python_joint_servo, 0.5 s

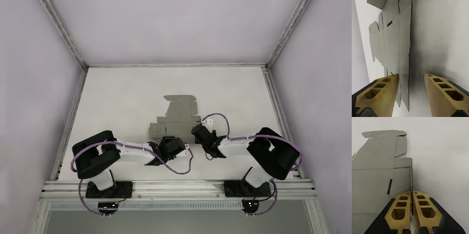R joints 47 90 28 8 31 38, 276 -129 33, 72 3 -69, 1 -100 -3, 1. L joints -66 95 38 -3 -28 34, 210 30 31, 61 -21 -77, -79 -4 -61, 49. Camera -157 11 955, 49 0 -87, -1 -100 0
right.servo_j([0.825, 1.567, 0.495, 0.132, 0.537, 0.656])
right.gripper.move(0.001)
left.servo_j([-1.148, 1.659, 0.665, -0.051, -0.490, 0.586])
left.gripper.move(0.049)

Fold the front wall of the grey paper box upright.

right.servo_j([0.825, 1.570, 0.493, 0.150, 0.537, 0.653])
right.gripper.move(0.000)
left.servo_j([-1.060, 1.697, 0.712, 0.005, -0.413, 0.697])
left.gripper.move(0.048)
